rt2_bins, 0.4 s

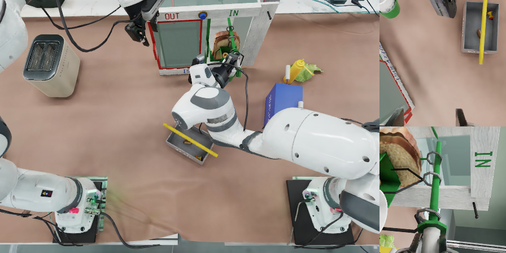R 461 -130 335, 78 -58 -23, 16 -16 97, 18. L 477 170 434, -8 -16 -98, -90 44 0, 55. Camera -50 34 1037, 33 1 -94, -1 -100 -1

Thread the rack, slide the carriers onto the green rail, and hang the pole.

0 128 128 129 128 128 128 254 128 128 128 128 128 128 87
